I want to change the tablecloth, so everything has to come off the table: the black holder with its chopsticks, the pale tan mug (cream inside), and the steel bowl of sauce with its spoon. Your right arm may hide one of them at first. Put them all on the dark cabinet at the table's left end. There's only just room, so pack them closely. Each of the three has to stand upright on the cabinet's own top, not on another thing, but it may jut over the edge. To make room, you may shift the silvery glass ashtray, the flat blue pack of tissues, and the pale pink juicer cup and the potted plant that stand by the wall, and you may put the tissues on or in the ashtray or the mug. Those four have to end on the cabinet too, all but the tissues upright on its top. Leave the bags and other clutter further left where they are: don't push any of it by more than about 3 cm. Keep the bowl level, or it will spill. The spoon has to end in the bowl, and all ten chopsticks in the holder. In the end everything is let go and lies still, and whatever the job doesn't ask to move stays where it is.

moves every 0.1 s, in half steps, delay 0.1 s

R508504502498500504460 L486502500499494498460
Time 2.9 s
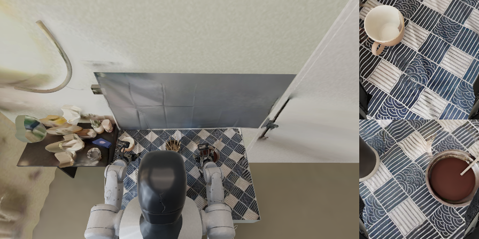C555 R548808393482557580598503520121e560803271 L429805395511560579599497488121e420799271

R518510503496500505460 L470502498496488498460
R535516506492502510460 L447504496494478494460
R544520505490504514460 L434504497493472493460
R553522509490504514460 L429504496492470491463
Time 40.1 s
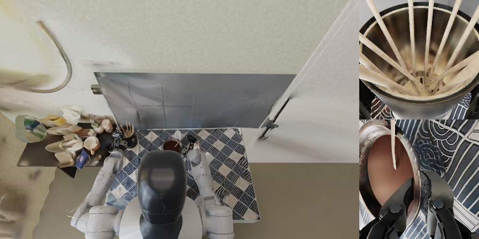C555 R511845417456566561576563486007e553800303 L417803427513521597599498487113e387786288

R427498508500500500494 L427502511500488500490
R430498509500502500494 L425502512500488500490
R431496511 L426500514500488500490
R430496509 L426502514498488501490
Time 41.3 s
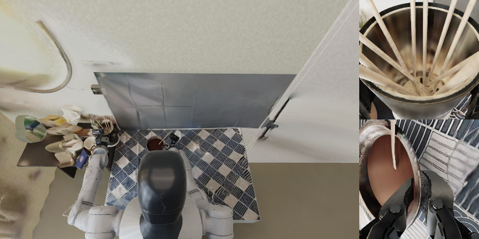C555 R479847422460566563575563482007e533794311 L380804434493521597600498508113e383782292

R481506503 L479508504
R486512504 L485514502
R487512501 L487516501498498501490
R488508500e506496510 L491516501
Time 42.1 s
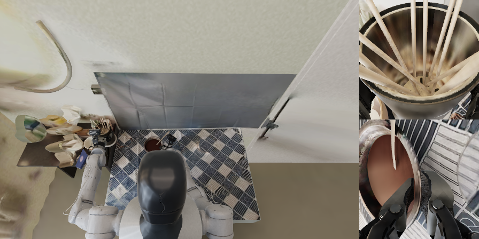C555 R475851422460566563575563481007e532792314 L374807435490521597599498510113e384782294

R496504500502500499529 L502512499500498500514
R496500500502500499529 L503506501500498500509
R496500500500500500522 L502504499498500501507
R497502499500500500505e508500505 L501508497
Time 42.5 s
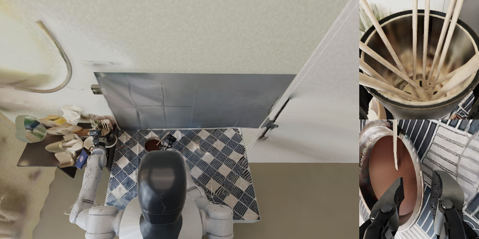C555 R475851423460566564575563482033e532792314 L375808435490520597599497511120e385783294

Re509500504 L498510497
R503504498 L498512497
L498510497
L501508497
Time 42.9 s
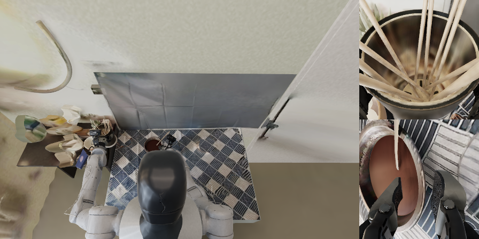C555 R474851423460566564575563482035e532792315 L374808435490520597599498511120e384783294

L502506499
hold
hold
hold
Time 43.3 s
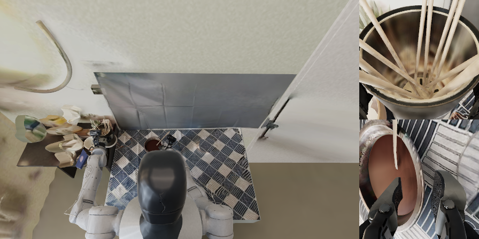C555 R474852423460566564575563482035e533792315 L374809435490521597599498511120e384783293

hold
R504494500 L500492486
R508488497 L503484472
R516478495 L502474454
R525472494 L503468441
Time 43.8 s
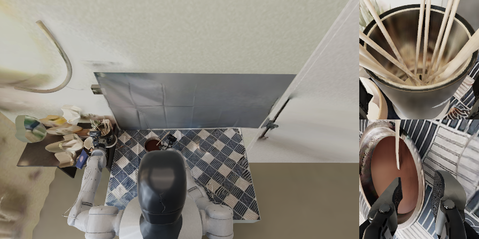C555 R475850422460566564575564481035e534793314 L375807431490521597599498511120e383782289

R531468497 L509466435
R535468495 L516468435
R536468496 L530474439
R538470497 L536478441
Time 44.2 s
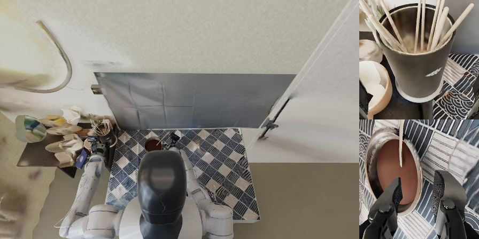C555 R481843421460566563575564481035e539795312 L378801418490521597599498511120e379780277

R539472499 L550492452497502492500
R540474500 L557502459491500486500
R543474501502500499540 L563518476487500480500
R543472501500500500540 L566526491488502477500
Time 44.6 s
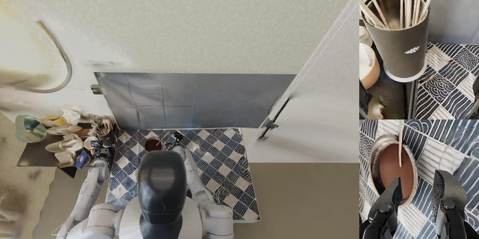C555 R488837421460566563575563482041e544797310 L388800409491526596599492511120e379780269

R543474501500500500540 L564536500487500475460
R544472503500500500540 L564536504484500475460
R543474501500502500540 L564536507484500475460
R544472503502502499527 L562534508486500474460
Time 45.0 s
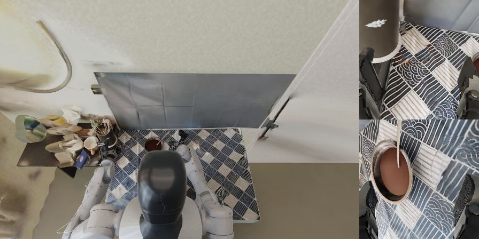C555 R496832421459566563575563482102e550797310 L400808409497538592596477513082e383784271

R542472499500500500511 L561540506486500474460
R543472501 L561540506484500475474
R544472503 L561540506484500475490
R544470503 L561536506486500474500
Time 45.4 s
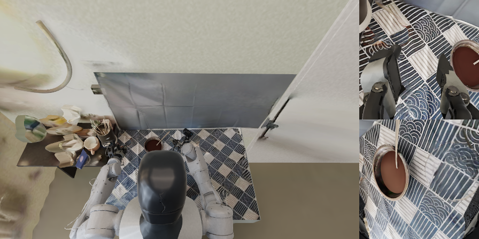C555 R504826420459566563575563482120e556797310 L412817410505549587591462517037e389788276

R544470503 L561538506484500475500
R543470504 L561540506484500475500
R543470504e513498499 L560540509485500476500
R540472503e511500498 L554538511487500480500
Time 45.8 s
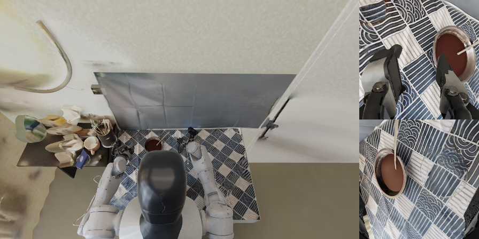C555 R512821420460566563575563482120e561796310 L424825411514557581583448522036e396792281

R525482503 L536522508493500485500
R522488500 L527520509494500490500
R519488500 L525522510495500492500
R519486500 L527520509496500493500
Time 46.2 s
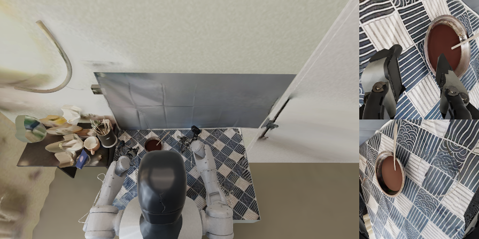C555 R517817420460566563575563482120e562796310 L431831413520561577578442526036e400794284

R514488500 L521516508497500495500
R513490501 L517510508498500494500
R510492501 L513508509
R508494502 L510510508
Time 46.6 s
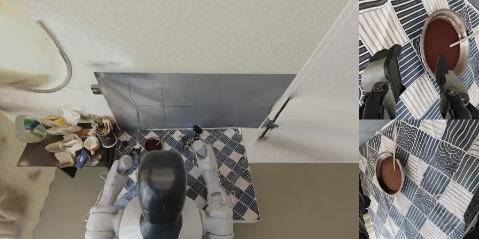C555 R520815420460566563575563482120e564795310 L435835414522562576576440527036e403795287

R508494502e492502498 L509508506
R508494502e492502498 L509508506
R504494500 L508508509499500498500
R503496501 L507506507
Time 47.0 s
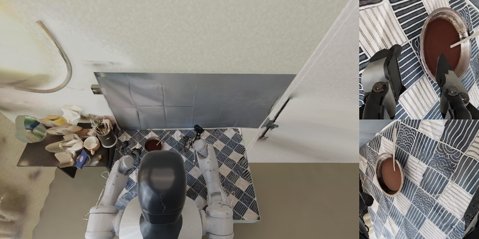C555 R521814421460566563575563482120e564795310 L436837415522562575575440527036e404795288

L505500504
hold
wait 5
L506508510
L511516517
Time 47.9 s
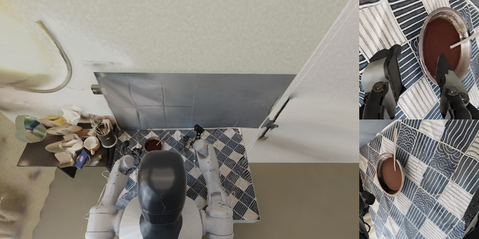C555 R522814421460566563575563482120e564795310 L437838416523562575575439527036e406795289

L520528528
L525538536
L529542531
L528544522
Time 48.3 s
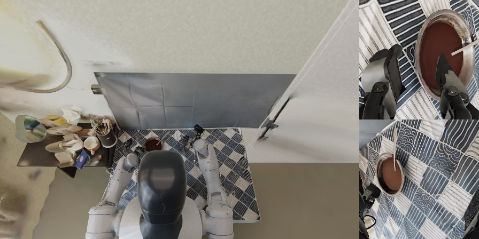C555 R522814421460566563575563482120e564795310 L442844421523562575575439527036e410795295

L522536512
L516526506
L507512503500498500464
L501504502500500500464
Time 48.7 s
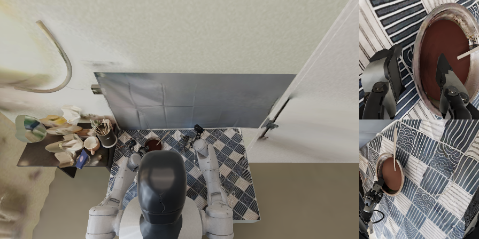C555 R522814421460566563575563482120e564795310 L446850424523562575574439527029e414795299

L498502501500500500478
L497502499500500500493
L497494499500500500493
L497486499500500500493
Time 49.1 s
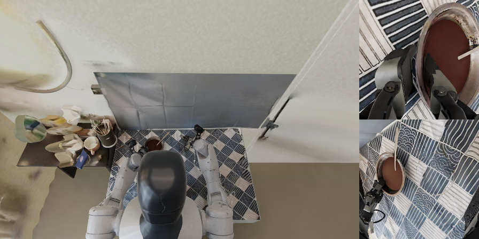C555 R522814421460566563575563482120e564795310 L447850424523562575574439527008e414795299

L497466502
L498448504
L498450504
L497460502
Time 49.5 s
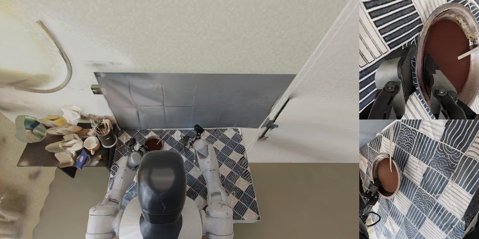C555 R522814421460566563575563482120e564795310 L447844424523562575574439527008e413795298

L494480502
L495490503
L495496503
L497496502
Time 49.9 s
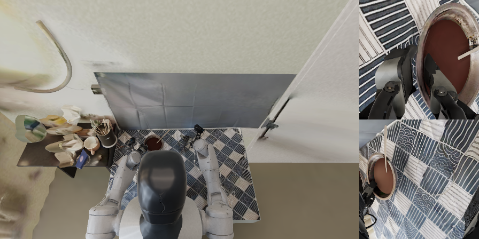C555 R522814421460566563575563482120e564795310 L447841424523562575574439527008e412795298

L497496502
L497496502
L497498502
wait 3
L491494496
L483490492500498500493
